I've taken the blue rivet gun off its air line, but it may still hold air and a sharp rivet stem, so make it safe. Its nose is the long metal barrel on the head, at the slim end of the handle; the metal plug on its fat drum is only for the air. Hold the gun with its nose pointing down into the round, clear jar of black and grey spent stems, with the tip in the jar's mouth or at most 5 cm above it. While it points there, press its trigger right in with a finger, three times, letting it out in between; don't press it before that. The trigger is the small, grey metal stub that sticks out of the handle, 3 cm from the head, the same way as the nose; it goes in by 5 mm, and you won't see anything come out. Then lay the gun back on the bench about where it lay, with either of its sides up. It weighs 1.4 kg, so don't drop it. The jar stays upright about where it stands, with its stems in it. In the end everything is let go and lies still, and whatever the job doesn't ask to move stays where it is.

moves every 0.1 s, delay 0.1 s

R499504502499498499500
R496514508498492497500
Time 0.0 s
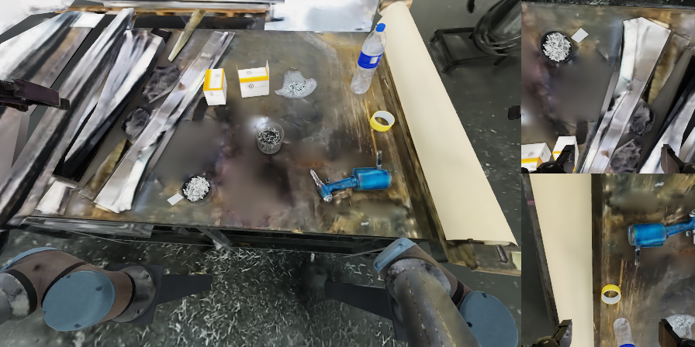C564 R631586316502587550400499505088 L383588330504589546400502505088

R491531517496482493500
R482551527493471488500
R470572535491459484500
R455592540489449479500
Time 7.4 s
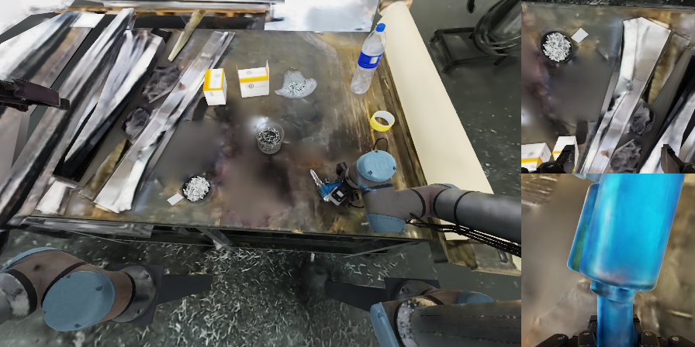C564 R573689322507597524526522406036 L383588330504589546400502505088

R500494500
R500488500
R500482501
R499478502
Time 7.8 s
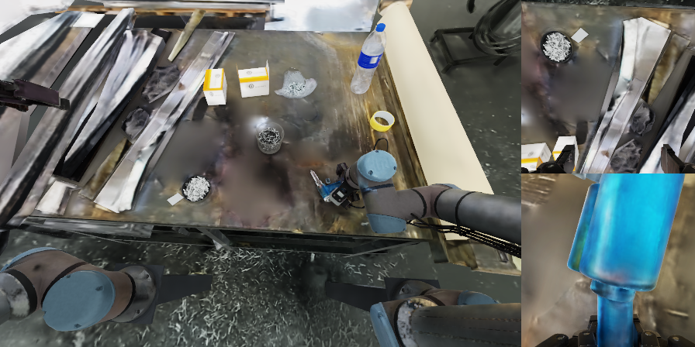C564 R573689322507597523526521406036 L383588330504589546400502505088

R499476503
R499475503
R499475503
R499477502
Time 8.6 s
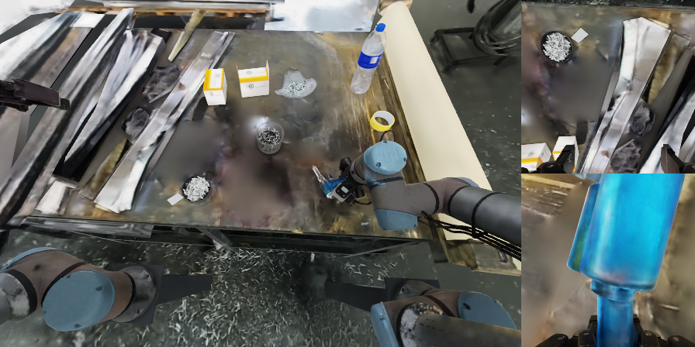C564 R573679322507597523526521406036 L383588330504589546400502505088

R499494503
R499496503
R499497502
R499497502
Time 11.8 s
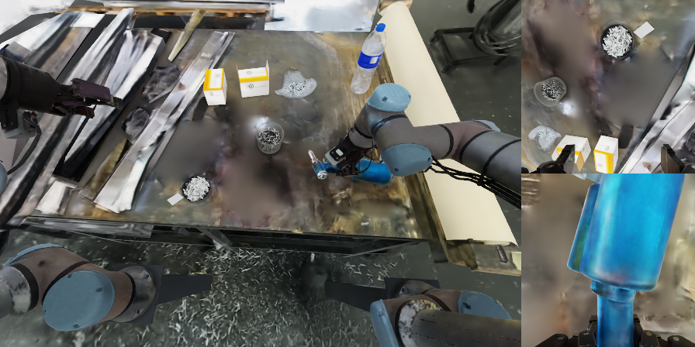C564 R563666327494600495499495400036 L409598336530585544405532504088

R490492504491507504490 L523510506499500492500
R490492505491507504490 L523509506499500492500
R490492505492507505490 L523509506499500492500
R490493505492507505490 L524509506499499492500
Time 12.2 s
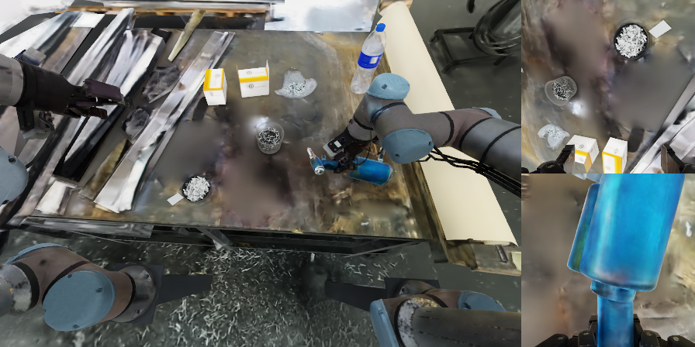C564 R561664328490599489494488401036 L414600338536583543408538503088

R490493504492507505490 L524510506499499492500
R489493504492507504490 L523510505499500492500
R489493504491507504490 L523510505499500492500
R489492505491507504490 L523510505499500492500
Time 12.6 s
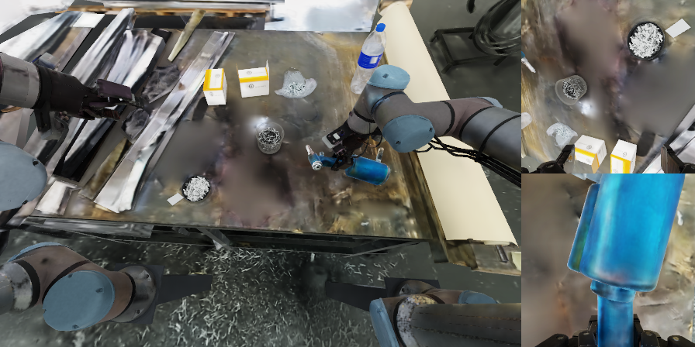C564 R559662330485598484489482402036 L419602339541580543411545502088

R489492505491507504490 L523509506499500492500
R489493505491507504490 L523509506499500492500
R489493505492507505490 L523509506500500492500
R489493504492507505490 L523510506500500492500
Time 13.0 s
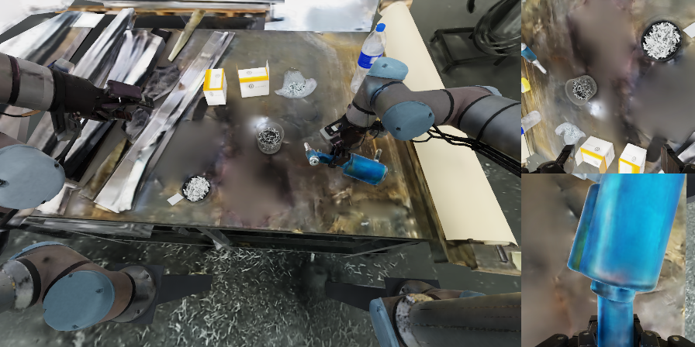C564 R556659331480595477483474405036 L426604341547577542414551502088

R489493504492507505490 L524510506500500492500
R489493504492507504490 L523510505499500492500
R489493505491507504490 L524510505499500492500
R489493505491507504490 L523510505499500492500
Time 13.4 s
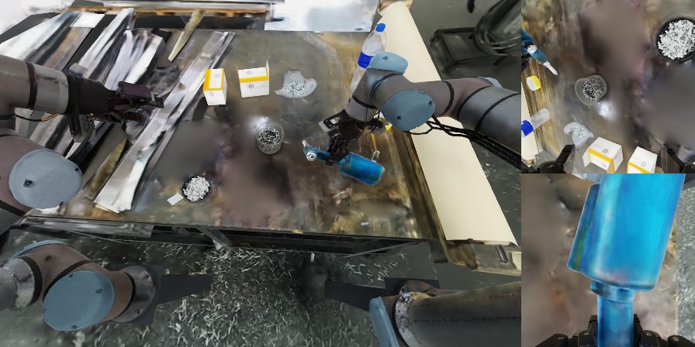C564 R553658332476593473480468407036 L430606342552574542417556502088

R489493505491507504490 L523509506499500492500
R489493505491507504490 L523509506499500492500
R489493505491507505490 L523509506499500492500
R489493505491507505490 L523510505499500492500
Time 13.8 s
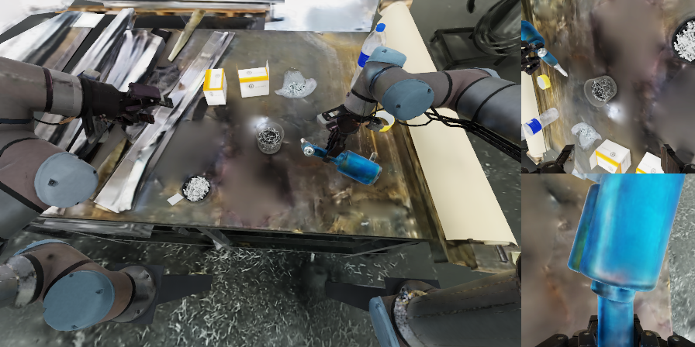C564 R551656334471591469476462411036 L436608343556571542421562501088

R489493505492507505490 L523510505499500492500
R489493505492507504490 L523510505499500492500
R489493505492508504490 L523510505499500492500
R489493505491508504490 L523509506499500492500
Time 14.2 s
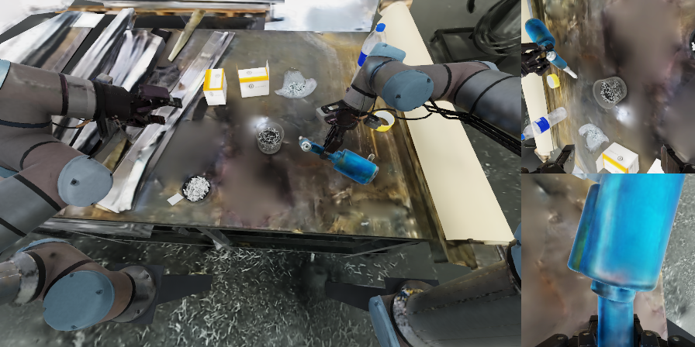C564 R548654335466587465473455415036 L441611345561568542426567501088

R489493505491508504490 L523509506499500492500
R488493505491507505490 L523509506499500492500
R488493505491507505490 L523510506499500492500
R488493505491507505490 L523510505500500492500
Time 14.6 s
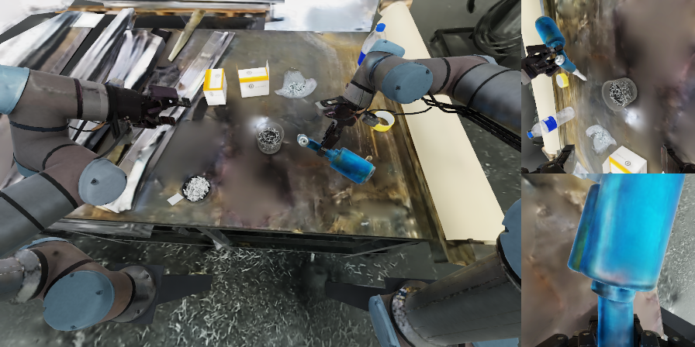C564 R546652337461584461469449420036 L447613346565564541430572500088

R488493505491507504490 L523510505500500492500
R489493505492507504490 L523510505500500492500
R489494505492507504490 L523510505499500492500
R488494505492507504490 L523510505499500492500
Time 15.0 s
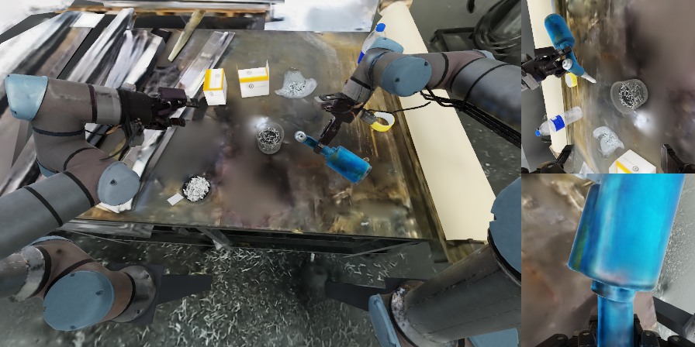C564 R543650338456579458467442425036 L452615348569559541435576500088

R488494505491507505490 L523510506499500492500
R488494505491507505490 L523509506499500493500
R488493506491507505490 L523509506499500493500
R488493506491507505490 L523509505499500492500
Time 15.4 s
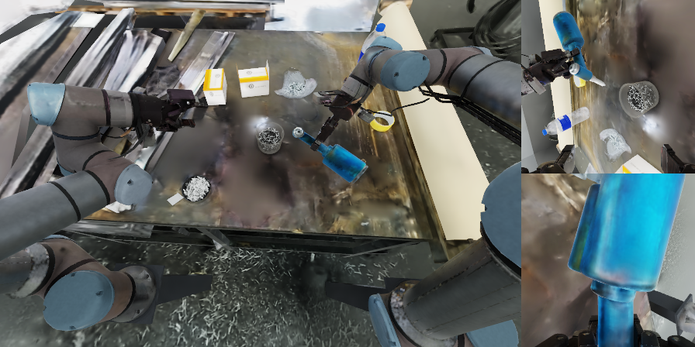C564 R540648340451575456465437431036 L458617349573555541440580499088

R488493506491508504490 L523510505499500492500
R488494506491508504490 L523510505499500492500
R488494506491508504490 L523510505499500492500
R488494506491507504490 L523510505499500492500
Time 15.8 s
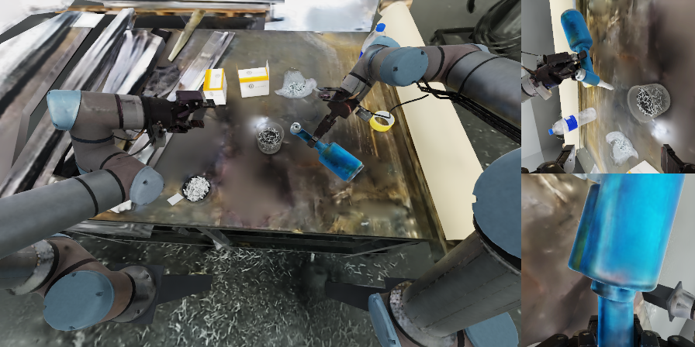C564 R537647341445570454464431438036 L463619351576550541446584498088

R488494506491507505490 L523510505499500492500
R488494506492507505490 L522510505499500492500
R488494506492507505490 L522510506499500492500
R488494506492507504490 L522510506499500492500
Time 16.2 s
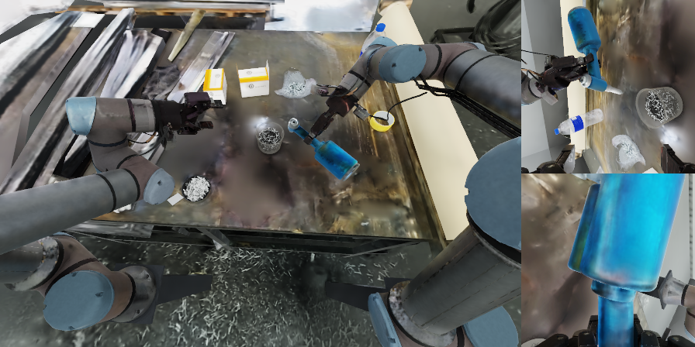C564 R534645343440565453463426444036 L468621352580545540452587498088

R488494506491507504490 L523509506500500492500
R488494506491507504490 L523509506500500492500
R488494506491507504490 L523509506500500492500
R488495506491508505490 L523509506499500492500
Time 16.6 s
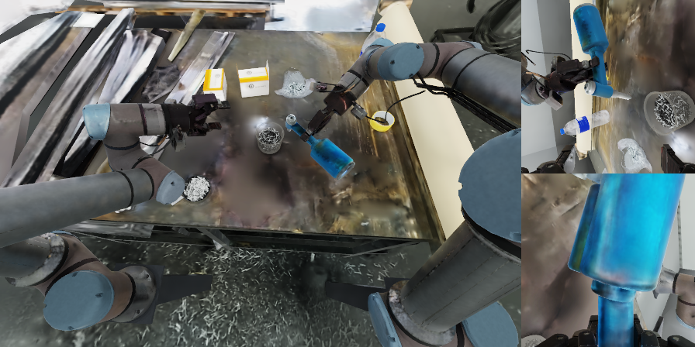C564 R532644344436560453463421451036 L474624353582540540457590497088

R488495507491508505490 L523509506499500492500
R488495507491508505490 L523509506499500492500
R488495507491507504490 L523509506499500492500
R488495507491507504490 L523509506499500492500
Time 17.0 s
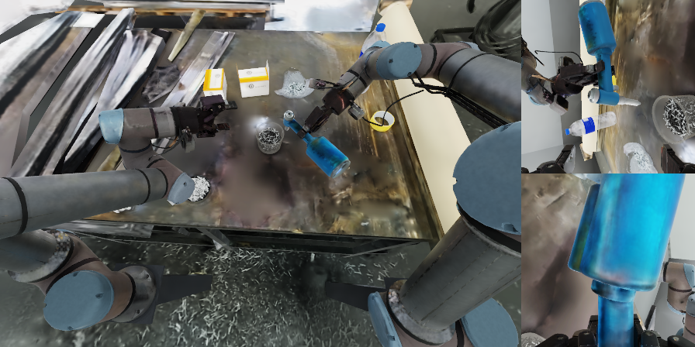C564 R529642346431554453463417459036 L479626355585535540464593496088

R487495507491507504490 L523509506499500492500
R487495507491507504490 L523509506500500492500
R487495507491507505490 L523510506500500492500
R487496507491507505490 L523510506500499492500
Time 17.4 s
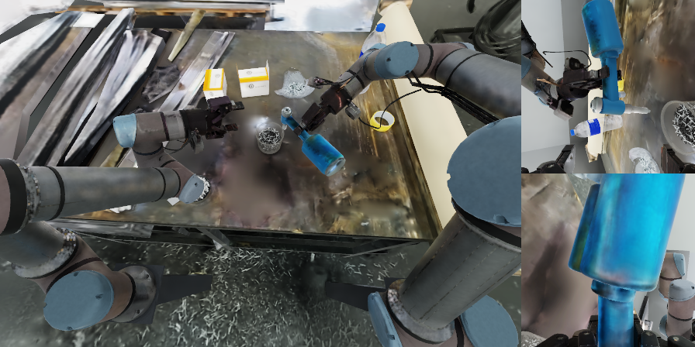C564 R526641348426549453464413466036 L484628356587529540470595496088

R487496507491507505490 L522510506499499492500
R488496507492508504490 L522510506499500492500
R488496507492508504490 L522510506499500493500
R488496507491508504490 L522510506499500493500
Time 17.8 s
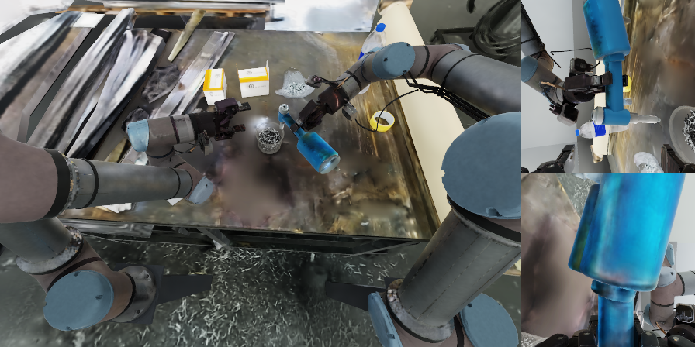C564 R523640350422543455465410474036 L490630358588524540476597495088

R487497507491507504490 L522510507500500494500
R488498507491507504490 L522510506500500494500
R490498506493505504490 L517508505500500495500
R490498505493505504490 L516508505500500497500
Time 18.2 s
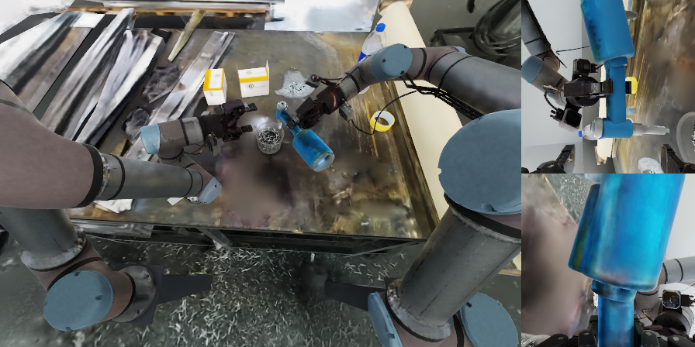C564 R520639351418538457467407482036 L495632359590519540482598495088

R491499505494505503490 L515507504
R491499504494505503490 L515507504
R491499504494505503490 L514507504
R491499504494505503490 L514507504
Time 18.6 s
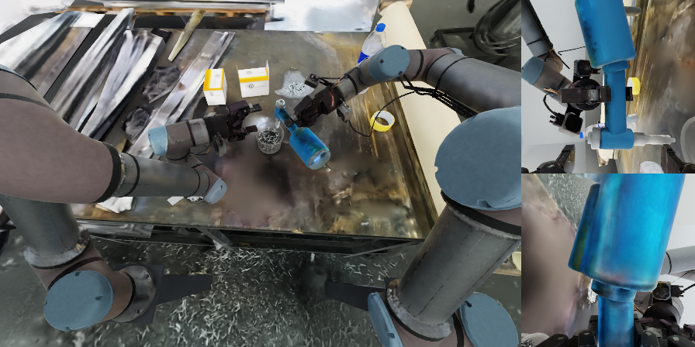C564 R518638353415534458469406487036 L498634360590517540484598495088

R492500503494504503490 L513507504
R493500503495503502490 L511506503
R493501502495503502490 L510505503
R494500502496503502490 L509505503
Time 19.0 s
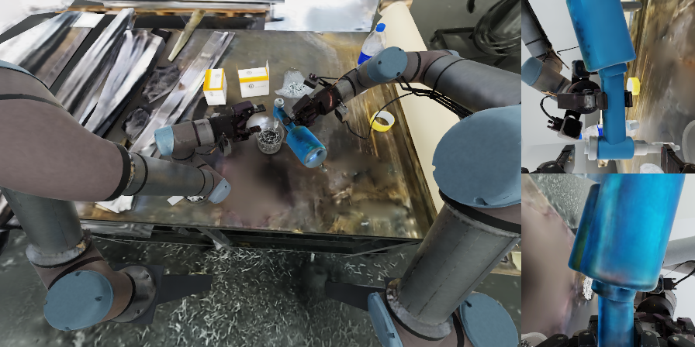C564 R516638354413530460471405492036 L501636361590517540484599495088

R494500502496503502490 L508505503
R494500502496503502490 L507504503
R495501502496503501490 L507504502
R495501501497502501490 L506504502
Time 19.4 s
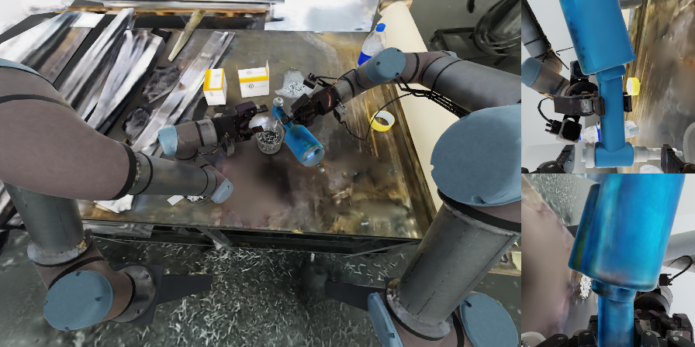C564 R515638355412528461472404495036 L503637362590517540484599495088

R496501501497502501490 L506504502
R496501501497502501490 L506503502
R496502501497502501490 L505503502
R496502500497502501490 L505503501
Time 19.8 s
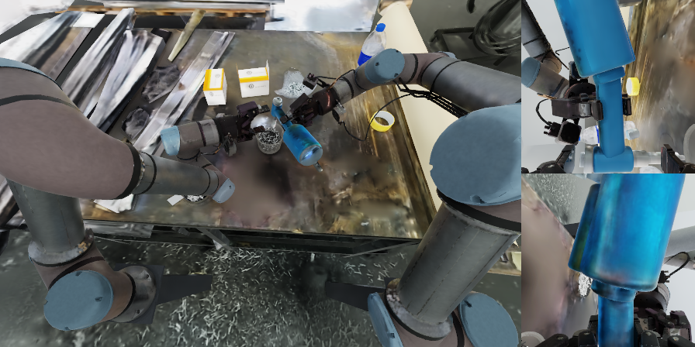C564 R514638355411527462472404497036 L504637362590517540484599495088

R496502500497501501490 L504503501
R497501500497501501490 L504503501
R497501500497501501490 L504502501
R497500501 L504502501
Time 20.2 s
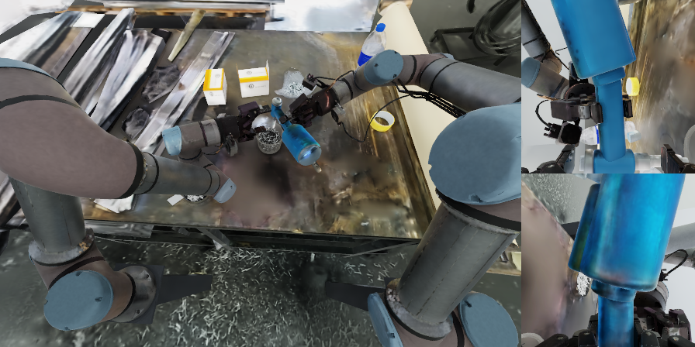C564 R514638355411525463473404499036 L505638363590517540484599495088

R497500501 L504502501
R497501501498502501490 L504503501
R497501501 L504503501
R497501501 L504503502
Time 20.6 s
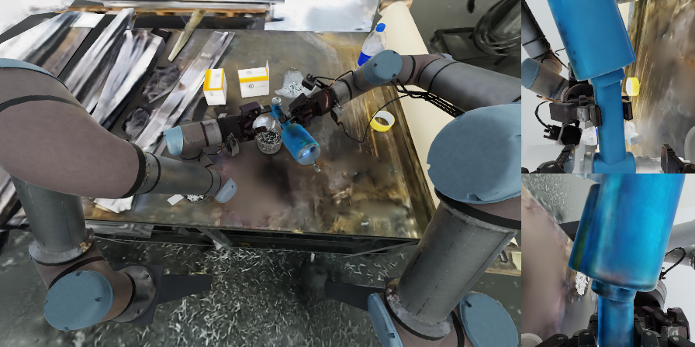C564 R513638356410524463474404500036 L506638363590517540484599495088

R498501500 L504502501
R498501500 L503502501
L502501500
hold
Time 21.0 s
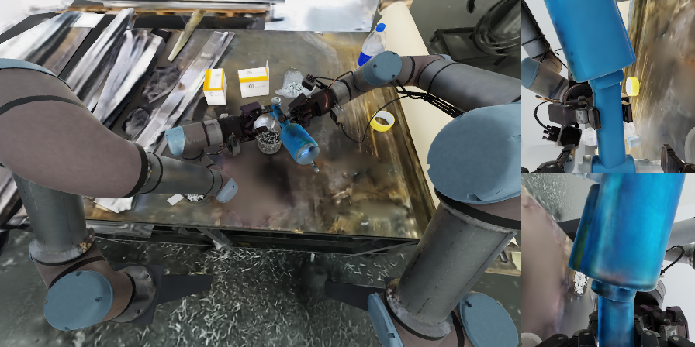C564 R513638356410524464474403501036 L507639363590517540484599495088

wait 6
L504502502
L508504504
L508504504
L510504505501499500500
L511504506
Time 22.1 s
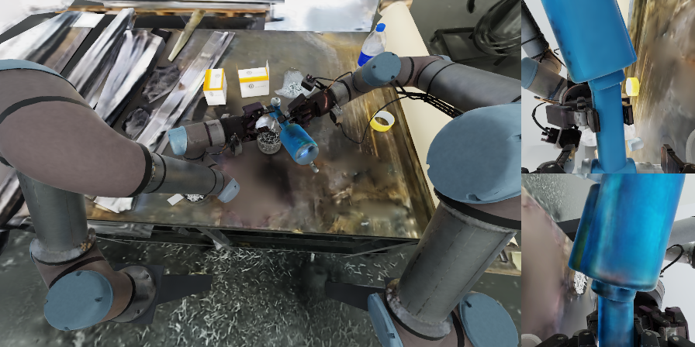C564 R513638356410524464474403501036 L508640364590517540484599495088

L511504505
L511503505
L511503505
L511503505
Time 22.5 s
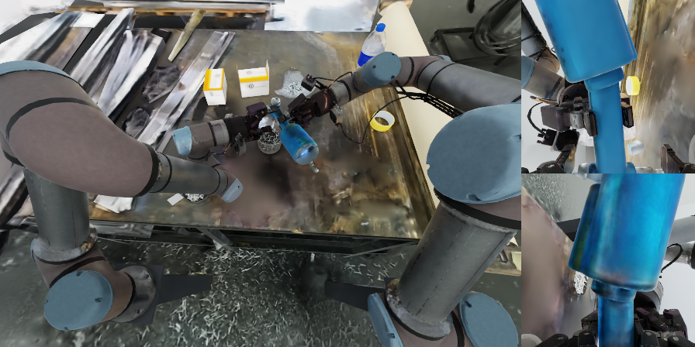C564 R513638356410524464474403501036 L511641365590517541484599495088

L509503505
L508502504
L508502504
L507502504
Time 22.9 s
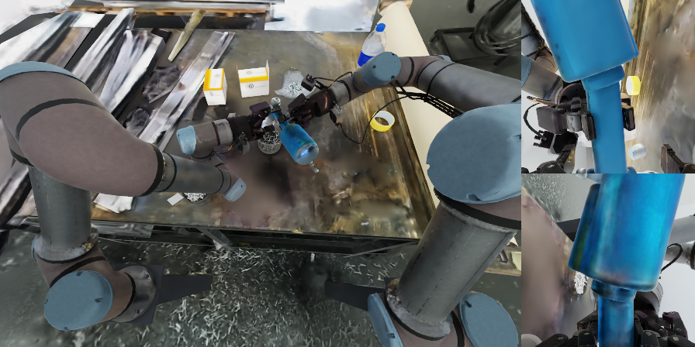C564 R513638356410524464474403501036 L514641366590517541484599496088

L507502503
L506502503
L505501502
L505501502501500500489
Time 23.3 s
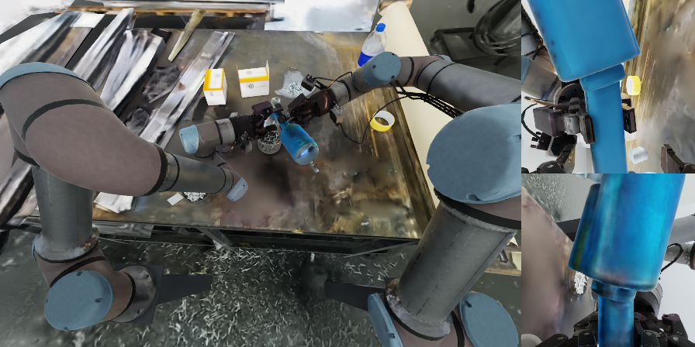C564 R513638356410524464474403501036 L515641367590517541484599496088

L505501502501500500489
L504501502501500500489
L504501502
L504501502500500500493
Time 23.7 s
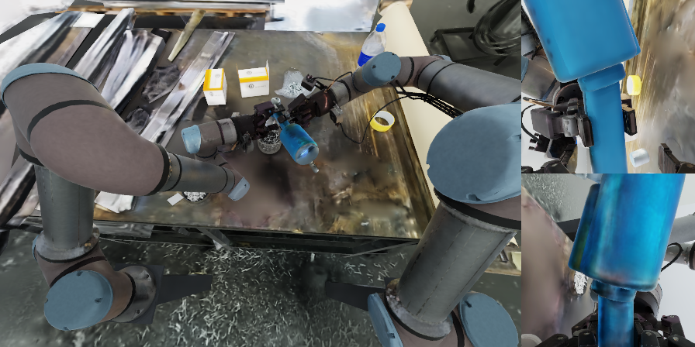C564 R513638356410524464474403501036 L516642367590516541484599496080

L504501502
L504501502
L504501502
L503501502
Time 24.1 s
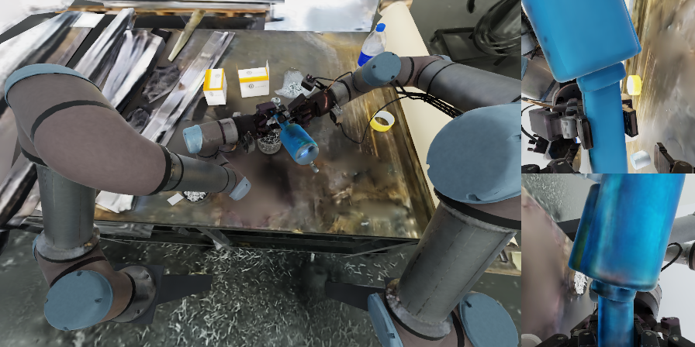C564 R513638356410524464474403501036 L517642368590516541484599496077

L503501502
L502501501500500500465
L501501501500500500465
L501500500500500500465
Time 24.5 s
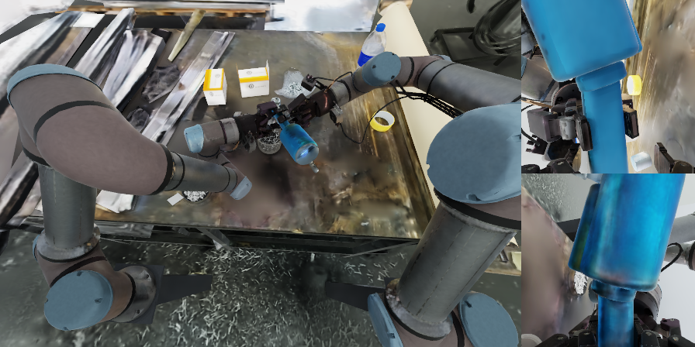C564 R513638356410524464474403501036 L518642368590516541484599496077

L500500500
L500500500500500500472
L500500500500500500487
L500500500500500501487
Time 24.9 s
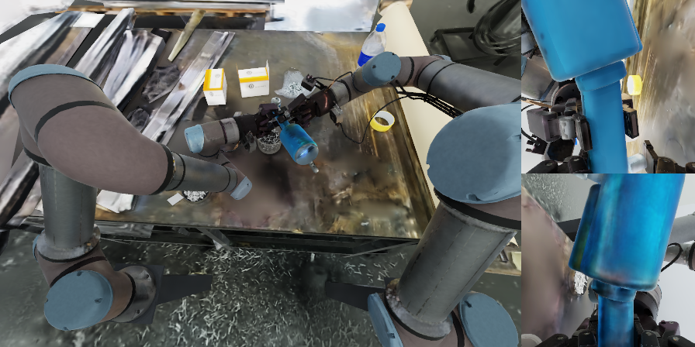C564 R513638356410524464474403501036 L518642368590516541484599496055

L500500500500500501487
L500500500500500501521
L500500500500500500521
L500500500500500500521
